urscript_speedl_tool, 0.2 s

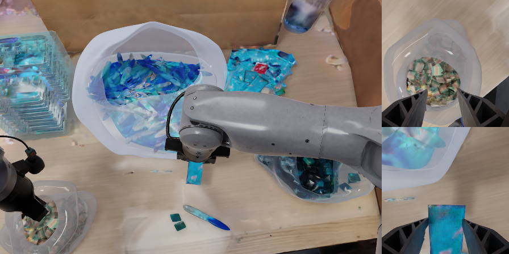R 12 741 300, -2 100 7, 99 3 -11, 33. L -321 669 165, 0 100 0, 82 0 -57, 30. Camera 843, 0 88 47, 100 0 0

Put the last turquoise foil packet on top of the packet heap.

speedl(in_tool([0.281, 0.012, 0.025, 0.09, 0.24, 0.38]), a=5) # right
rq_move(174) # right
speedl(in_tool([0.000, 0.000, 0.000, 0.00, 0.00, 0.00]), a=5) # left
rq_move(164) # left
